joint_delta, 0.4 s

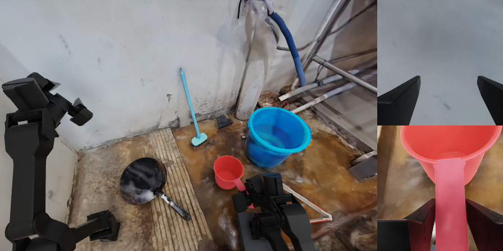R joints 7 18 26 -63 -14 -7, 133 -252 91, 53 31 -79, 35 -93 -12, 27. L joints 15 70 93 -36 0 -119, 351 402 455, 94 25 -23, 6 52 85, 63. Camera -95 -11 796, 65 -1 -76, -1 -100 0

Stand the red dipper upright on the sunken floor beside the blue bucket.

R498494475511498498473 L500500500500500500501
